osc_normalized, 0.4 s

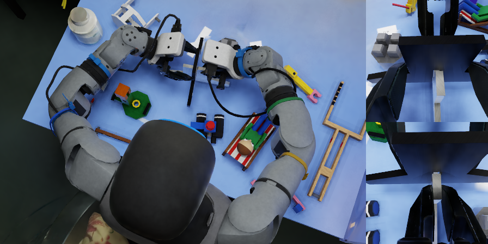R 314 39 81, -12 70 -71, 98 17 0, 8. L 310 70 96, 16 -86 -48, -99 -17 -1, 60. Camera -14 -32 1008, 20 8 -98, 36 -93 0

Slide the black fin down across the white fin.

[0.002, 0.001, 0.000, -0.001, -0.005, -0.003, 1.00, 0.000, 0.001, -0.063, -0.003, -0.004, -0.003, 0.53]
